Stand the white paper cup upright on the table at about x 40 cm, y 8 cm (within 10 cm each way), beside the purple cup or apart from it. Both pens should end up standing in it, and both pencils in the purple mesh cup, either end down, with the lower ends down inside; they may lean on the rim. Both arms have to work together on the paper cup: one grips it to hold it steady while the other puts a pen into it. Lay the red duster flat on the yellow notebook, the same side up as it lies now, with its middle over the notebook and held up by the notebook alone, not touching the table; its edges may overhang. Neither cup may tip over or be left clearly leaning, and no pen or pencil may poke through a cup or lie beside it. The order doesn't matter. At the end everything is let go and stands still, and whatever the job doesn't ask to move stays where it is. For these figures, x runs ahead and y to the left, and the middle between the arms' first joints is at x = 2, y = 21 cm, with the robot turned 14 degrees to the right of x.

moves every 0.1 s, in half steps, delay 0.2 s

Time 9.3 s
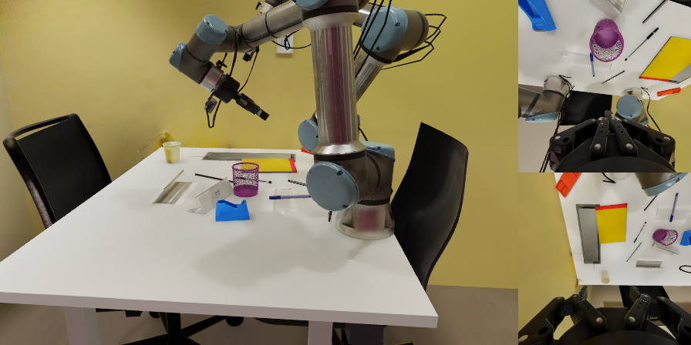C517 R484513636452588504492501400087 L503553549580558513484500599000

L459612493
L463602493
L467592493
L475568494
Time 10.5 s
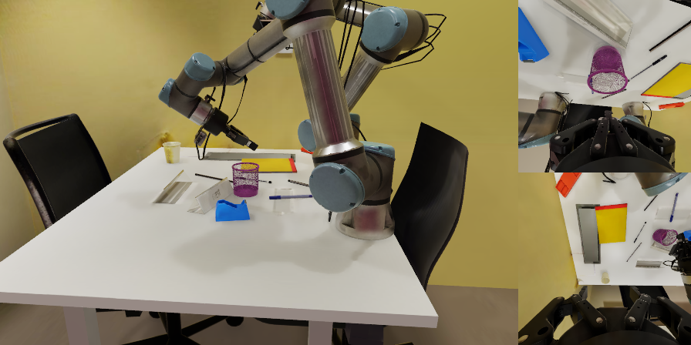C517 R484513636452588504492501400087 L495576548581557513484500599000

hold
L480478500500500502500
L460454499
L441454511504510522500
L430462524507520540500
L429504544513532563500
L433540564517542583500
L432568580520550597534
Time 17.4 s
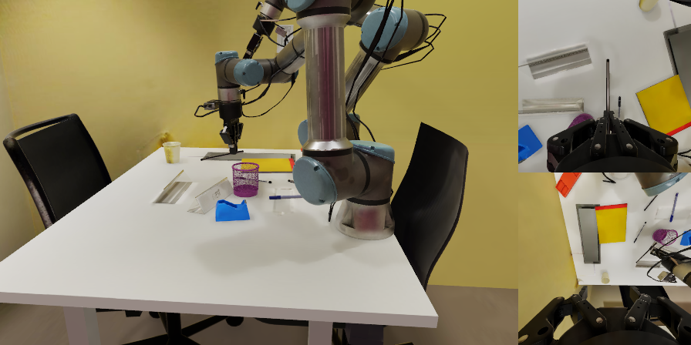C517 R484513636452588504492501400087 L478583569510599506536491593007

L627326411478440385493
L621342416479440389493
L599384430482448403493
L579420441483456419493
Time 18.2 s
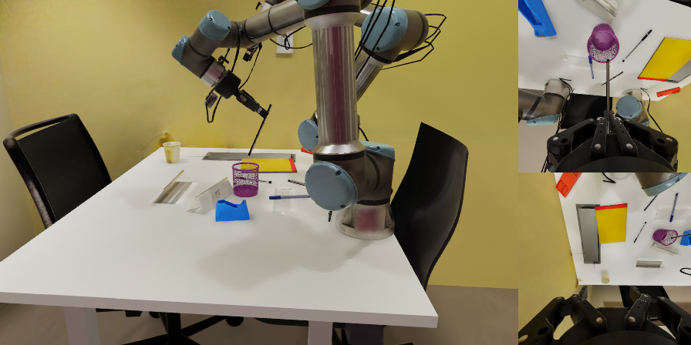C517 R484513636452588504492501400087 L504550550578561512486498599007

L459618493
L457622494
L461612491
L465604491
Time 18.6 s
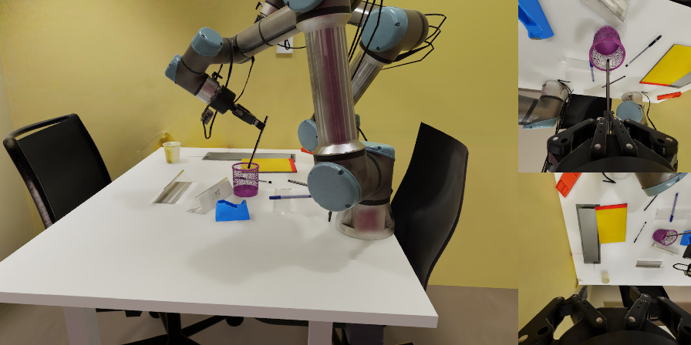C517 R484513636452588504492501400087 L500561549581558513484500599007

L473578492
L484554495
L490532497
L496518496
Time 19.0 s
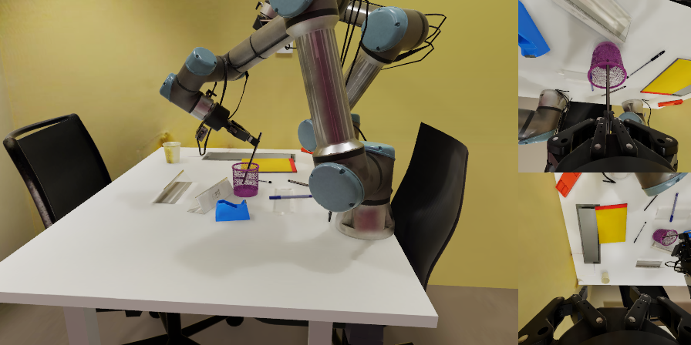C517 R484513636452588504492501400087 L496573548581557514484500599007

L498510498
L500508498
L500506498
L500504498
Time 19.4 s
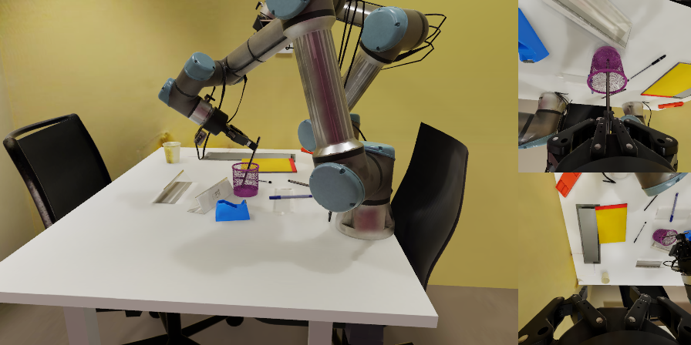C517 R484513636452588504492501400087 L495575548581557514484500599007

L500504498
L500504498
L500504498
L500504498
L500504498
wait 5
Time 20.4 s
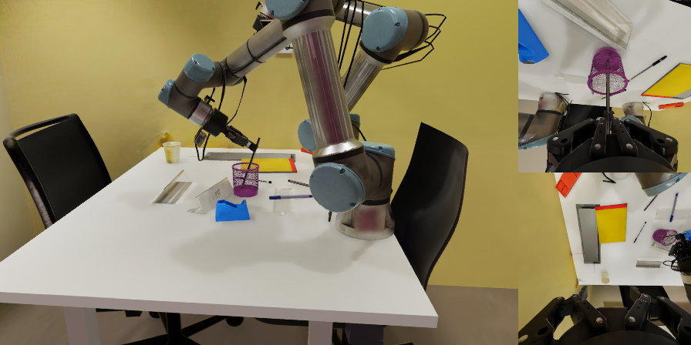C517 R484513636452588504492501400087 L495576548581557514484500599007

hold
L500498500500500500527
L498496500500500500527
L474470502500500500527
L450444506500498500527
L414438533500488500516
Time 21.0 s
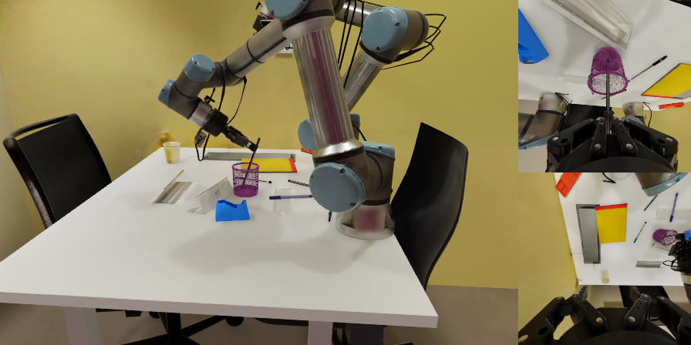C517 R484513636452588504492501400087 L495576547581557514484500599012

L388442557500476500500
L364474598502462498500
L348504631502450498500
L338524650504444496540
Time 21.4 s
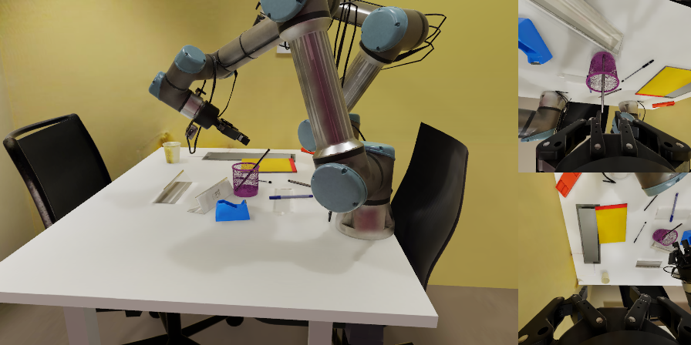C517 R484513636452588504492501400087 L486570551580557517480500598034

L333534662504442496540
R529530514498508496490 L331536665504442496540
R558560527495516490490 L331536665504442496540
R596602546491528485490 L333536662504442496539
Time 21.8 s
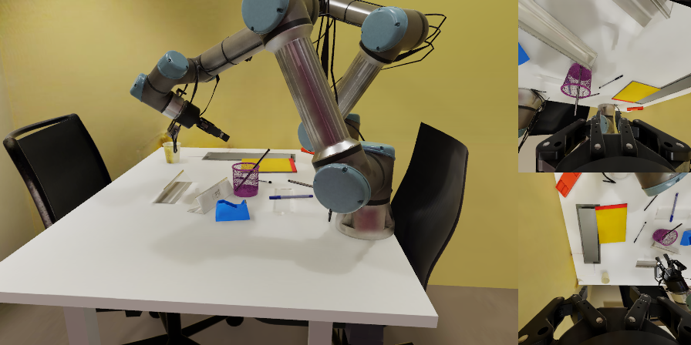C517 R484513636452588504492501400087 L468572567575556535459499591041

R625634560488536479490 L333534662504442496524
R644652568486542475500 L333534660504442496514
R654664571486544475500 L333534660504442496514
R656666571486546475500 L335534660506442496500
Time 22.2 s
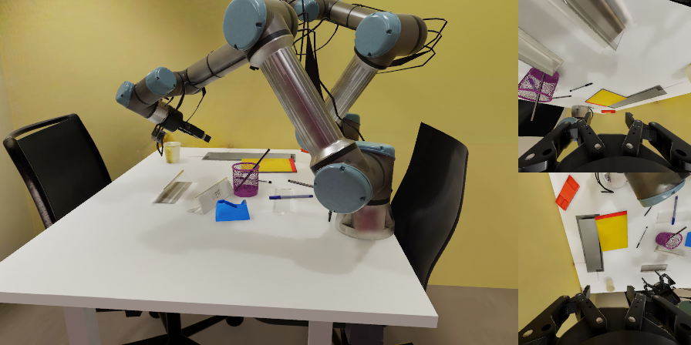C517 R494523641457590506482498402077 L448576587565554552438499578080

R656666571486546475500 L335532660506442496500
R656664569486546475500 L339532660506444496500
R654664569486546475500 L339532658506444496500
R654664569486544475500 L352530647504448496500
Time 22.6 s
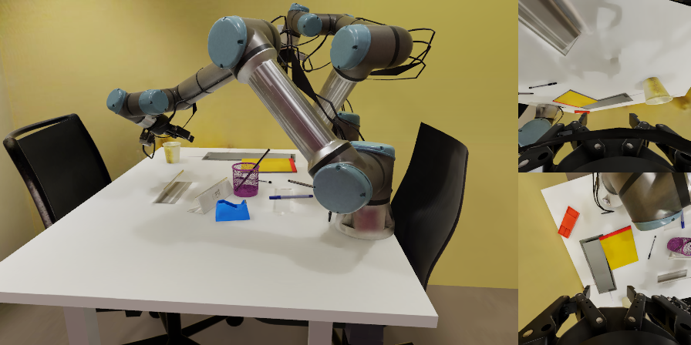C517 R512542650468595508464496407077 L427581606551553568421499561087

R654664569486544475500 L363528636504452496500
R656662569486544475500 L402520598504466496500
R656662569486544475500 L437512563502478498500
R654662567484544475500 L467506535502488498500
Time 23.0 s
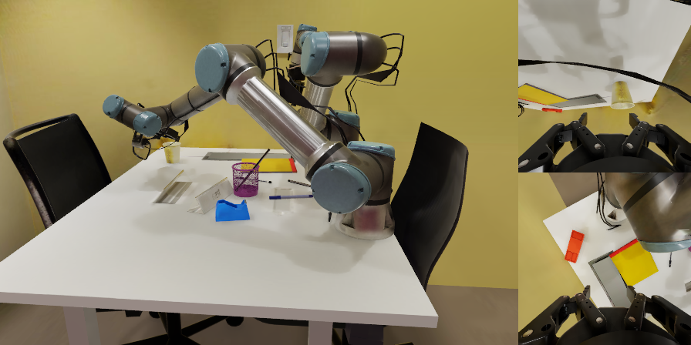C517 R530562659480598507446495416077 L409585624536551578409499542087

R654660565484544475500 L485502517500494500500
R641648560486542477500 L495500508
R631638555488538477500 L499498506
R595600538491528485500 L500498504
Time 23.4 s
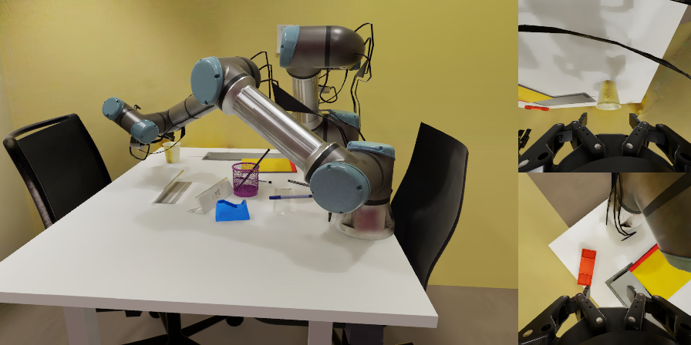C517 R549581668491600504431497427077 L403586629531550581407500536087

R562566523493518489500
R533536511496510494500
R516518505498506496500
R508508501
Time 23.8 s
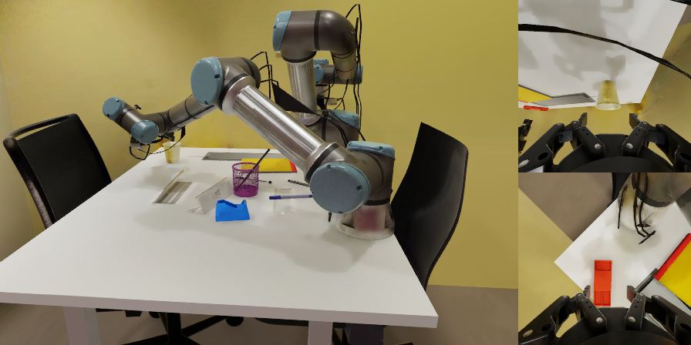C517 R561594673499600500423499437077 L403586630530551581406500535087

R504504500
hold
hold
hold
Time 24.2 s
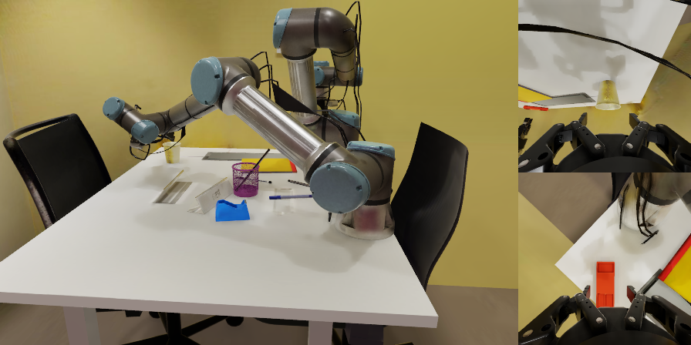C517 R563596673500600500421500438077 L403586630530551581406500535087

R504530502 L505532518
R508558503 L513566535
R512584505 L519590555
R514602505 L526604568
R510594503 L526590570
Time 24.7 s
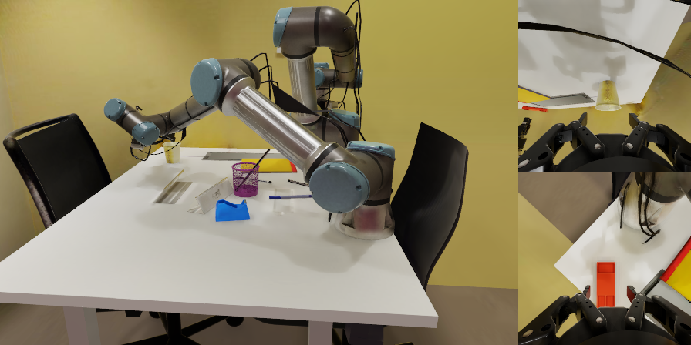C517 R563599674500600500421500439077 L403589632530551581406500535087

R506582501 L528574570
R504556500 L520550552
R502536500 L515532537
R500520500 L508518521500500498460
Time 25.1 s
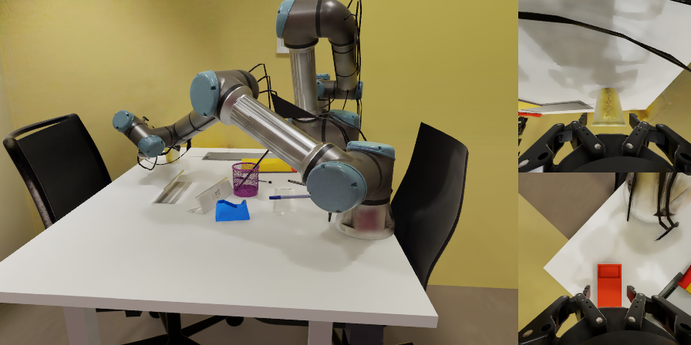C517 R565610674500600500421500439077 L406599640530551581406500535087

R500510500 L505510510500500498460
R500506500500500500460 L502506504500500498460
R500502500500500500460 L502506502
R500502500500500500460 L502504500500500500460
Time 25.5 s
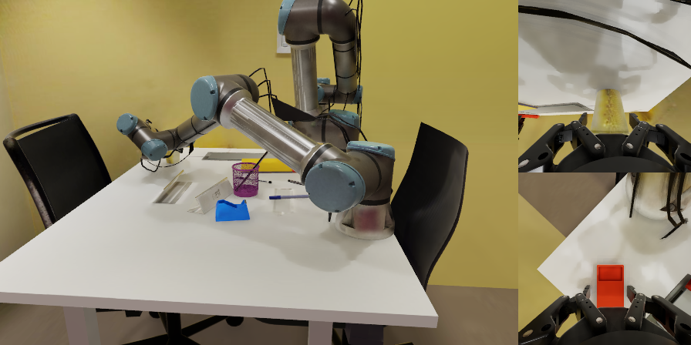C517 R565613674500600500421500439077 L408602644530550581406500535080

L502504500500500500460
R500500500500500502460 L502504500500500500460
R500500500500500502460 L500506498500500500460
R500500500500500502460 L500506498
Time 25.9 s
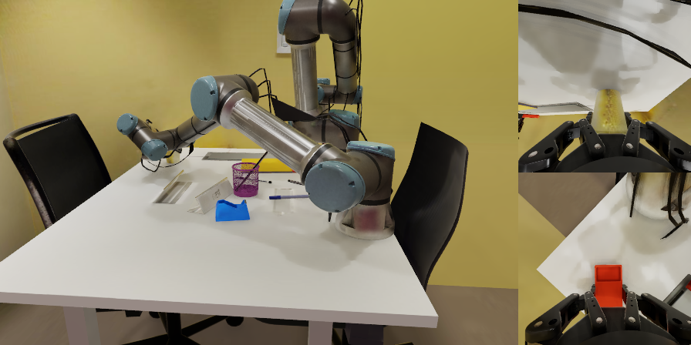C517 R565613674500600500421500439054 L408601644530550581406500535067

R498500498500500500460 L500506498
L500506498
L500506498
L500504498
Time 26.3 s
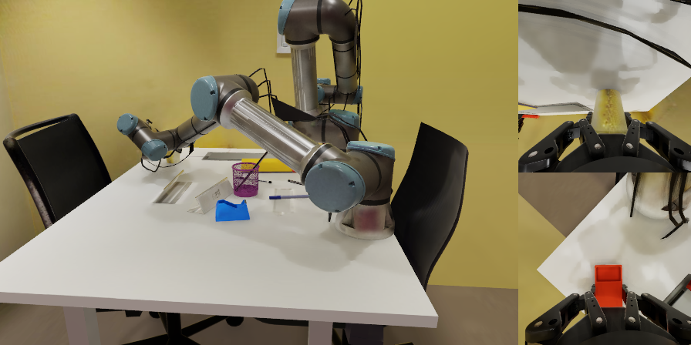C517 R565613674500600500421500439054 L408602644530550581406500535067

L502504498
L500498498
L500490498
R498494498 L500462498
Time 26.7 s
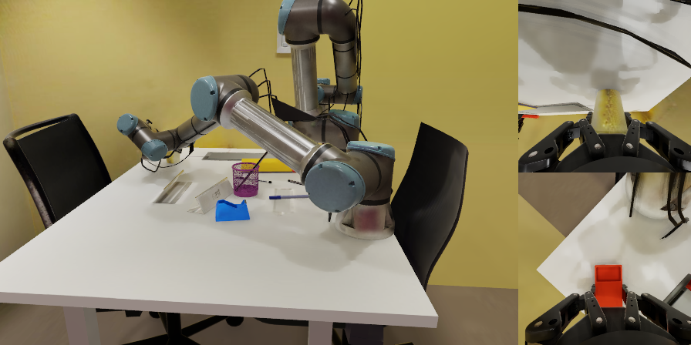C517 R565613674500600500421500439054 L408602644530550581406500535067

R496488498 L500434500
R487474489 L500426500
R479460484 L500422500
R468440475 L500442500
R461426469 L500460500
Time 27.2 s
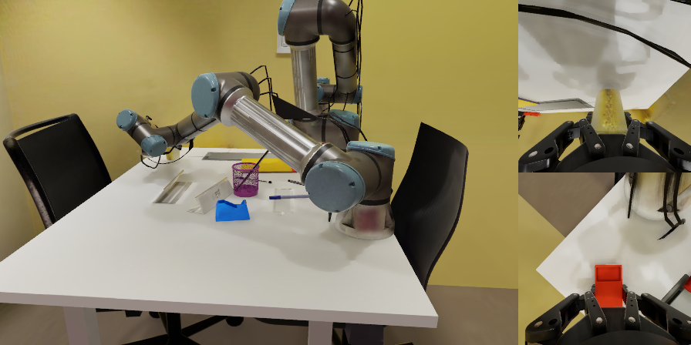C517 R564612673500600500421500439054 L408597644531550581406500535067

R468436473 L500474500
R476452480 L500482500
R485470489 L498486502
R494482495 L498488502
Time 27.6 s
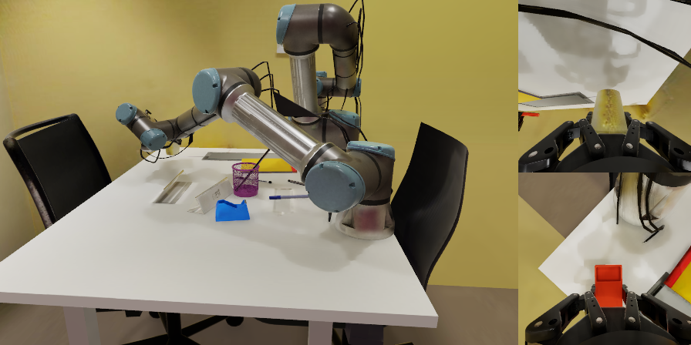C517 R560605670500600500421500439054 L408593644531550581406500535067

R498490498 L498490502
R500494502 L498490502
R500496502 L498490502
R500496502 L500492500
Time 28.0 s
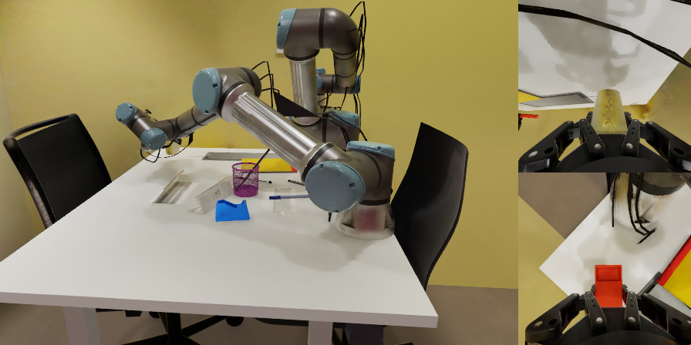C517 R559603668500600500421500439054 L408592644531550581406500535067

L500492500
L500494500
L500494500
hold
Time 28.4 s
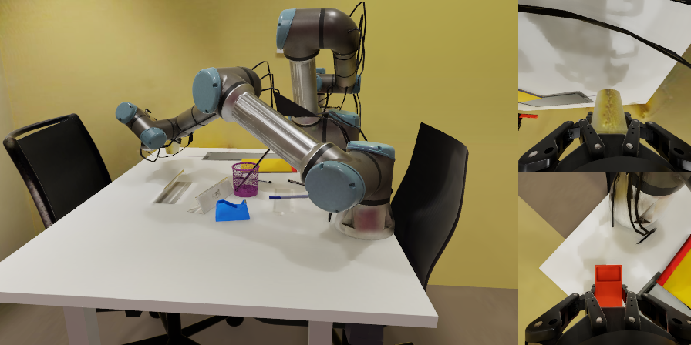C517 R559602668500600500421500439054 L408592644530550581406500535067

hold
hold
hold
hold
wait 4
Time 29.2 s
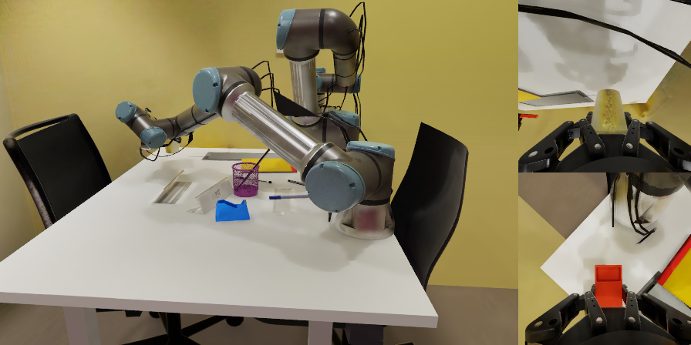C517 R559602669500600500421500439054 L408591644530550581406500535067

hold
R458494483 L527504466
R417488469 L553504433
R365480441 L587506388
R327474420 L614506352
R309476393 L632506328
R301480372 L643506316
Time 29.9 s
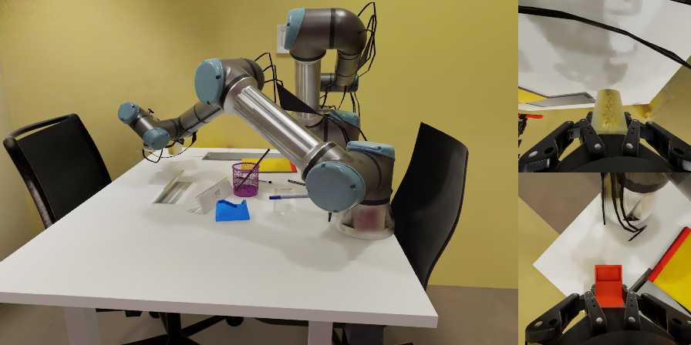C517 R550601666500600500421500439054 L413591637530550581406500535067

R313490349 L647506313
R327500332 L647506313
R354514317 L645506315
R378526307 L645506315
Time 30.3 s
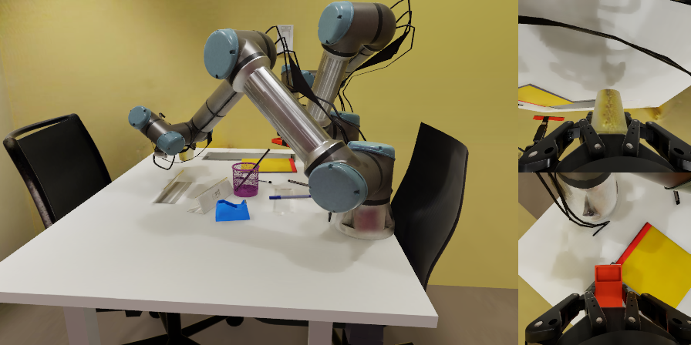C517 R527598652500600500421500439054 L429592616530550581406500535067

R411542325 L640508322
R439556345500498500490 L636512326
R467568396 L614526356
R489576441 L593538382
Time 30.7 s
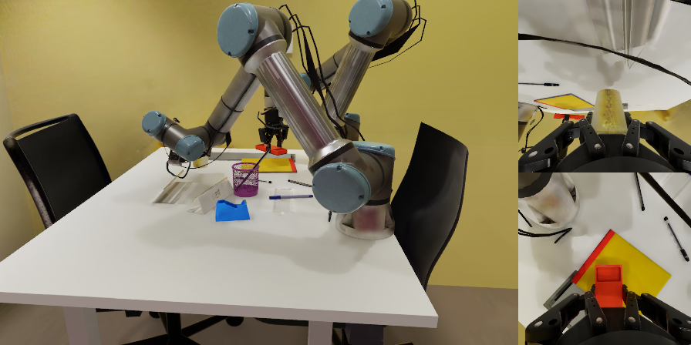C517 R511601631500600500421500439054 L446593594530550581406500535067

R498560474 L558552427
R503542494 L529560463
R504524500500500500522 L511548487
R502512502500500500522 L502536500
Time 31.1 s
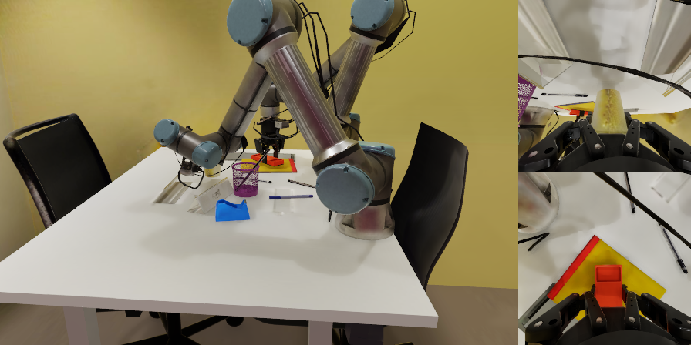C517 R508609621500600500421500438054 L458597579530550581406500535067

R502506502500500500522 L500522502
R502502500500500500522 L498512502
R502502500500500500521 L498508502
L498504502
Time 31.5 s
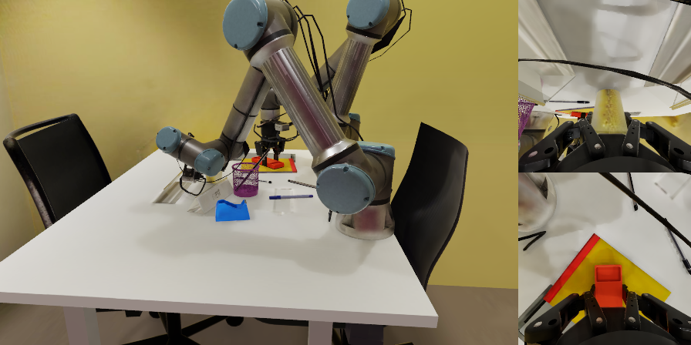C517 R509611621500600500421500438063 L459601578530550581406500535067

hold
hold
R503466490500502500500
R506430481500504500500
R516420449500532500500
